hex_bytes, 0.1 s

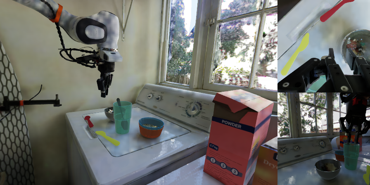R -160 123 667, -10 97 21, 16 -19 97, 24. Camera 301, 1 16 99, 100 -5 0

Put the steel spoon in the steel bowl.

79D7FA7B78867C075CB7F
